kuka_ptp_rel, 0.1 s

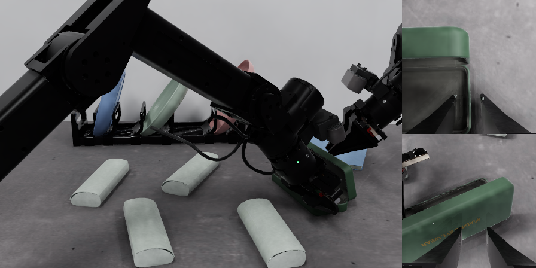R joints -9 133 110 -69 -44 -94, 455 -247 72, 5 71 -71, 100 -10 -2, 25. L joints -53 143 112 -20 10 14, 341 -213 17, 21 -59 -78, -94 -33 0, 25. Camera -339 -16 368, 95 1 -32, 1 -100 0

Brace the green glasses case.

R: PTP_REL {A1 -0.03, A2 -0.01, A3 0.01, A4 -0.07, A5 0.00, A6 -0.05}
R: GRIP(26.0)
L: PTP_REL {A1 -0.05, A2 0.07, A3 0.10, A4 -0.01, A5 -0.07, A6 -0.07}
L: GRIP(0.0)
